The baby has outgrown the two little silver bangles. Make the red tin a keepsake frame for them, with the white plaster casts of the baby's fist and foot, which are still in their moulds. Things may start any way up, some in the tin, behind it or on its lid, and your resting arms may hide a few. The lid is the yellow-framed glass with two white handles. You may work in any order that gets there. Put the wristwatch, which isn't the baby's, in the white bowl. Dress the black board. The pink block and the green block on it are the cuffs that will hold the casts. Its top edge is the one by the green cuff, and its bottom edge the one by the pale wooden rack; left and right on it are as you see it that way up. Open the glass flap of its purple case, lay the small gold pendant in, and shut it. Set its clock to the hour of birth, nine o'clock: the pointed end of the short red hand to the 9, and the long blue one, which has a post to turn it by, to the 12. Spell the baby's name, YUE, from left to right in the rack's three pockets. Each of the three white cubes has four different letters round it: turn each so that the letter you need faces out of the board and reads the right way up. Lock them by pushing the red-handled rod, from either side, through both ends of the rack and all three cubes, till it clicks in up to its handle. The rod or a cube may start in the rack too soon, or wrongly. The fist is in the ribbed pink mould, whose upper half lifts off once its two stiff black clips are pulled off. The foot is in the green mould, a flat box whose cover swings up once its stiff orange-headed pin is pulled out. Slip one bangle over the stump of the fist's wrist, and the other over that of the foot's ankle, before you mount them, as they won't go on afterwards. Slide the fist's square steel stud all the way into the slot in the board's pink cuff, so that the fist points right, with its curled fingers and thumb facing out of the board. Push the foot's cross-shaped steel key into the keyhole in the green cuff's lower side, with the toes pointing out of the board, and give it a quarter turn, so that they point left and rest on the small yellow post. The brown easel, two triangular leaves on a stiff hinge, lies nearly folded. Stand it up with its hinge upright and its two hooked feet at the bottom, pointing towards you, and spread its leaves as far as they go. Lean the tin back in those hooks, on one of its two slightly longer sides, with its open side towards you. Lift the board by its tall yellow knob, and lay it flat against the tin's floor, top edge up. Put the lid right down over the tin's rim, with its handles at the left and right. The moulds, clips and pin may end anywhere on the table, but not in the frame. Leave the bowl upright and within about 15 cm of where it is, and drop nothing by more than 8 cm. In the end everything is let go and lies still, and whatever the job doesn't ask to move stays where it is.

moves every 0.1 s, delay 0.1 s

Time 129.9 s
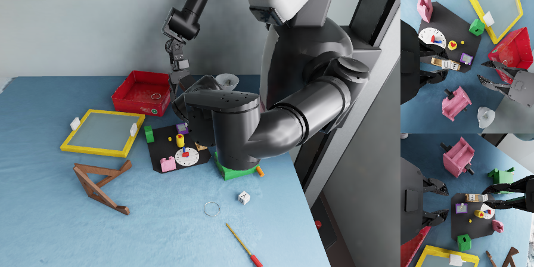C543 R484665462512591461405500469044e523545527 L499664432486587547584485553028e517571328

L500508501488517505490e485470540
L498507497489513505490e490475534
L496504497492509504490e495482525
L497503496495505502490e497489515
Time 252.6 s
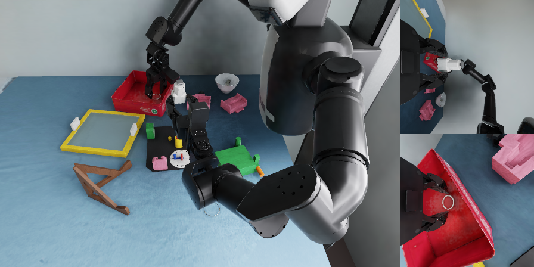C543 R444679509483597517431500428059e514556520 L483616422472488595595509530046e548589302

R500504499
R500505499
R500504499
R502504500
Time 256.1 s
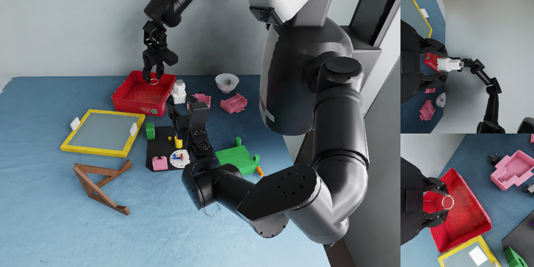C543 R444658508482597517431500428047e521544523 L483616422472488595595509530046e548589302

hold
R507484483501494500500
R512468467502488501500
R513459456502485502500
R513459457503485501500
R514460457503485501500
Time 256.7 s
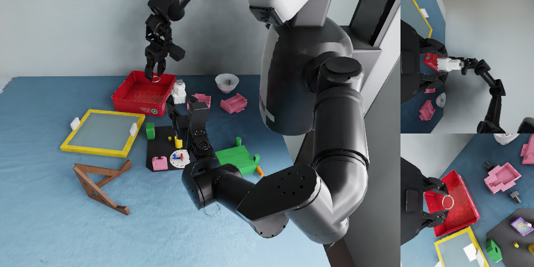C543 R449646496480596517443502418047e525536521 L483616422472488595595509530046e548589302

R514460457503485502500
R516461457503485502500
R516462457502485502500
R516463457502485502500
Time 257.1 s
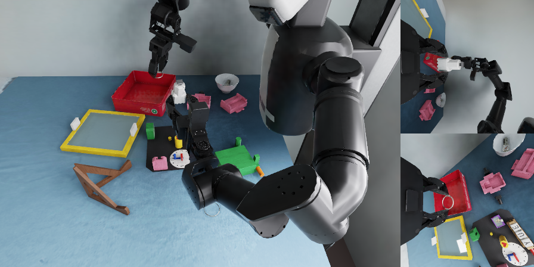C543 R456631480475595516461505408047e530527516 L483616422472488595595509530046e548589302

R517463457503486502500e513477478
R518463456504485502500e513477476
R518464456504484502500
R519466455503485502500
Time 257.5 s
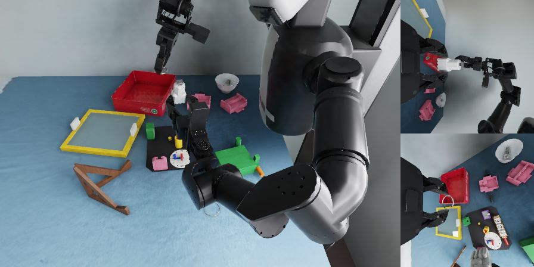C543 R464617462470594514481509402047e535519509 L483616422472488595595509530046e548589302

R520467455503485502500
R517473461503487502500
R515479467503489502500
R514482470503490501500
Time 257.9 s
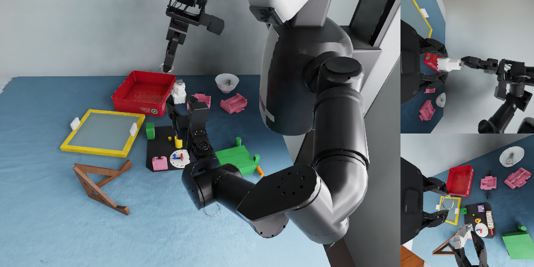C543 R471605446466593512500513401047e538514502 L483616422472488595595509530046e548589302

R509488480502493501500e495502497
R509490479502493501500e493504498
R515492471502492500500
R516491467502491500500
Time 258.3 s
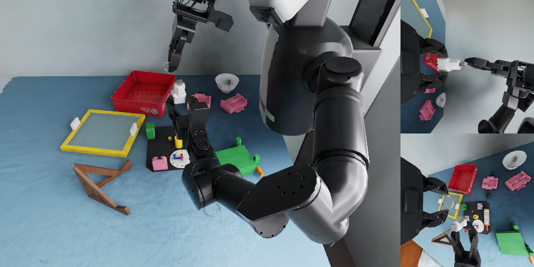C543 R476600437463592512510517402047e537513499 L483616422472488595595509530046e548589302

R511494478502493500500
R508498483502495500500e492504494
R509502483502495500500e489506495
R509504482501495499500
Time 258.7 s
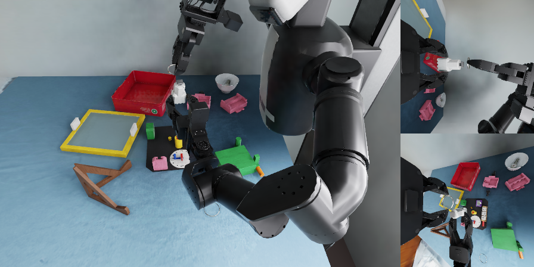C543 R480598429462592512518520404047e536513494 L483616422472488595595509530046e548589302

R507503486501496499500
R505502490
R505502492501498500500
R504501493e489508501
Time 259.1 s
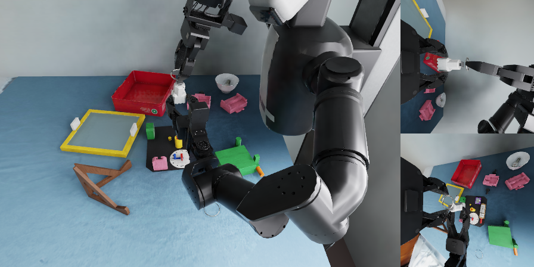C543 R483599423462592511524521405047e534514491 L483616422472488595595509530046e548589302

R503501493500498500500e487510502
R504503492
R504502494501498499500
R503501494
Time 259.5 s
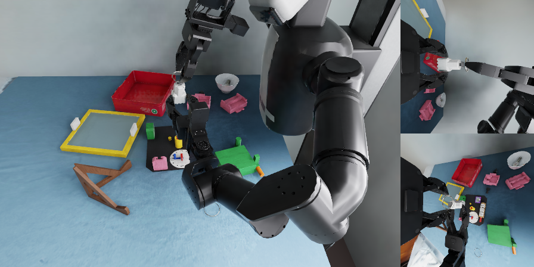C543 R484599421462592511526522406047e531517491 L483616422472488595595509530046e548589302

R502501496e492507501
R501500498e492507504
R502502498
hold
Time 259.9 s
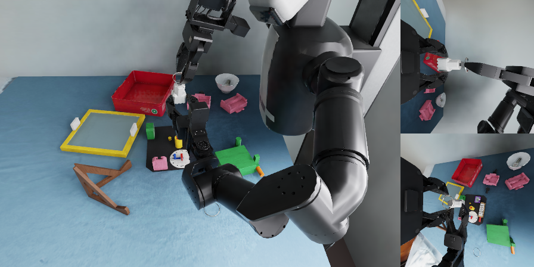C543 R485600420463592511527522406047e529518490 L483616422472488595595509530046e548589302

hold
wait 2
R499503499
R497505499
R498509500
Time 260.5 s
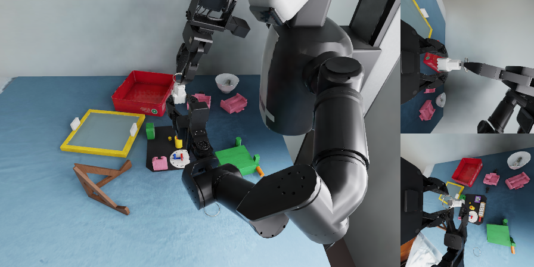C543 R485600419462592511527522406047e528519490 L483616422472488595595509530046e548589302

R498511502e491509504
R499512503e489510506
R500512502
R500511502
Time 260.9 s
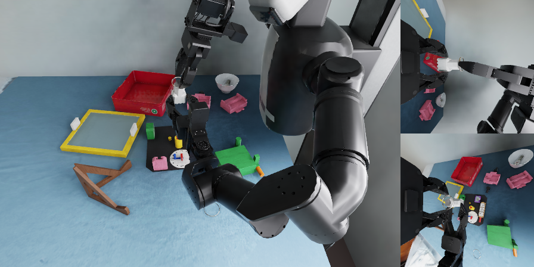C543 R484604420462592511527522406047e525521491 L483616422472488595595509530046e548589302

R499510502
R498511502
R498511503e491510505
R499512503e490511506
